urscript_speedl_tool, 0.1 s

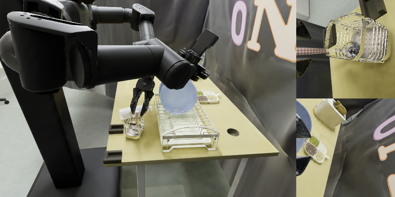R 223 263 674, 51 36 78, 68 38 -62, 32. L -50 459 663, -27 74 -62, 96 13 -26, 34. Camera 614, 0 50 87, 100 0 0

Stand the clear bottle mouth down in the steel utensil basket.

speedl(in_tool([0.000, 0.000, 0.000, 0.00, 0.00, 0.00]), a=5) # right
rq_move(178) # right
speedl(in_tool([-0.008, 0.005, -0.021, -0.02, -0.01, 0.02]), a=5) # left
rq_move(164) # left
